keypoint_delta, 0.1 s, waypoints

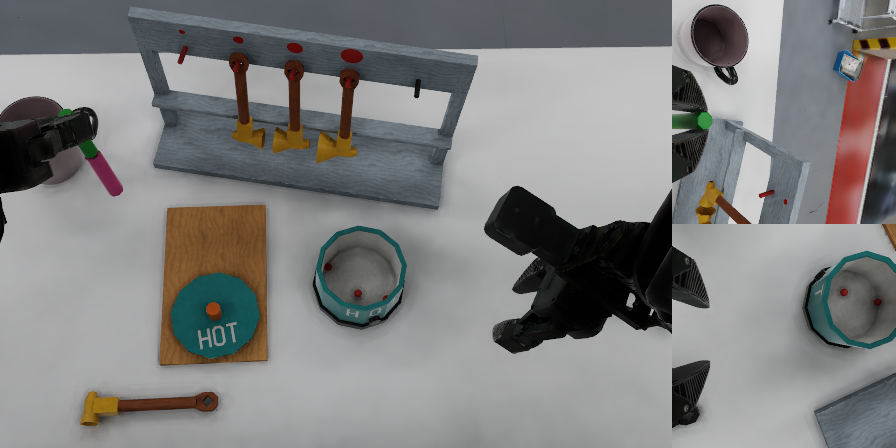R 228 790 248, -23 96 16, 50 -2 86, 51. L -261 657 409, 16 70 70, 97 -23 1, 15. Camera 865, 3 91 41, 100 -3 0

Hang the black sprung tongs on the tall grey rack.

R529501519514504498506503492 L472496521475499507503490507
